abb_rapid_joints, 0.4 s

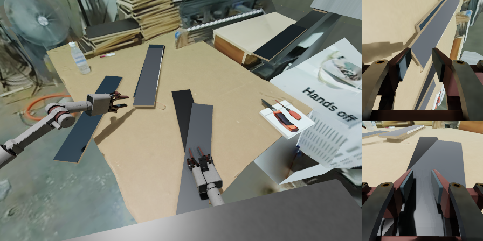R joints 65 -103 -105 -110 -39 21 22, 452 -142 35, 93 2 -37, 3 -100 0, 31. L joints -122 -65 144 -92 -37 37 -94, 762 139 89, 57 -60 -55, 38 -40 83, 36. Torso joints 542. Base. Head -12 52. Camera 113 -11 696, 61 -13 -78, -20 -98 0
T_ROB_R: MoveAbsJ [64.6,-102.8,-105.3,-110.2,-38.7,21.2,22.3], vmax, fine, tool0;
T_ROB_R: g_MoveTo 30.6;
T_ROB_L: MoveAbsJ [-122.2,-64.8,144.2,-92.3,-36.8,36.5,-94.0], vmax, fine, tool0;
T_ROB_L: g_MoveTo 35.9;
Set_torso [542.5];
Set_base [0.0,0.0,0.0];
Set_head [-12.0,52.0];

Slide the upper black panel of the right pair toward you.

T_ROB_R: MoveAbsJ [62.6,-103.5,-105.9,-110.9,-40.1,20.8,22.7], vmax, fine, tool0;
T_ROB_R: g_MoveTo 29.6;
T_ROB_L: g_MoveTo 36.0;
Set_head [-11.9,51.8];
